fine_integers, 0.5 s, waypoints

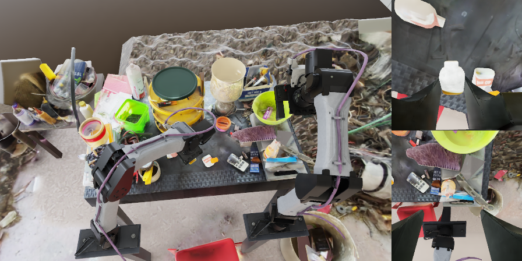R 276 -354 300, 46 -1 -89, -1 -100 1, 87. L 269 -8 68, 38 11 -92, 51 -85 11, 33. Camera -162 -7 924, 55 -3 -84, -9 -100 -2
27646,-35392,29971,30457,-85,7344,8700,26944,-764,6800,-29557,-8495,-6412,3302

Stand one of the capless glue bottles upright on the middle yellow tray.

27648,-35392,29979,30455,-85,7350,8700,30183,-1074,10180,-28018,-4765,-13264,1834
